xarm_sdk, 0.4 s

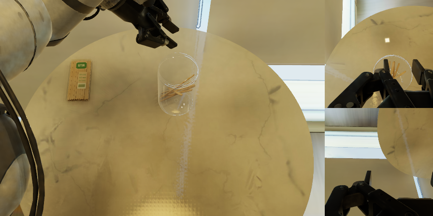R 342 -362 376, 45 1 -89, -1 100 1, 87. L 582 -21 281, -4 -67 -74, -99 11 -4, 40. Camera -3 -2 958, 51 0 -86, 0 -100 0
right.set_servo_cartesian([341.9, -361.6, 376.2, 179.7, 27.0, -179.6])
right.set_gripper_position(849)
left.set_servo_cartesian([582.2, -21.3, 281.0, -176.8, -41.8, -98.4])
left.set_gripper_position(388)

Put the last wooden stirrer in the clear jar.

right.set_gripper_position(850)
left.set_servo_cartesian([584.1, -16.2, 278.9, -179.6, -41.0, -96.6])
left.set_gripper_position(392)
